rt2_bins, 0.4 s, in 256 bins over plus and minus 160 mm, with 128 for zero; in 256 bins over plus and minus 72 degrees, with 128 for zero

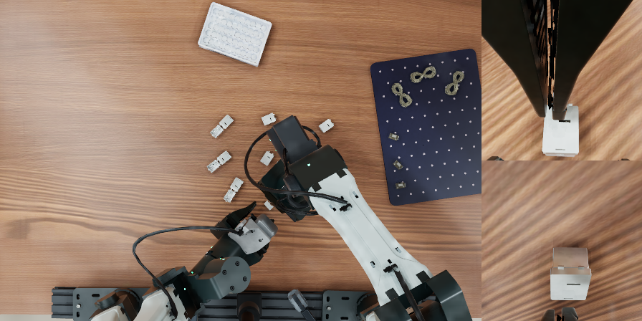R 218 -42 43, -31 30 -90, -70 -72 1, 4. L 185 -17 38, 59 -57 -57, -70 -72 0, 37. Camera 294 17 894, 0 1 -100, 2 -100 -1

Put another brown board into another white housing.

0 129 126 134 128 128 127 191 131 128 134 127 128 128 166
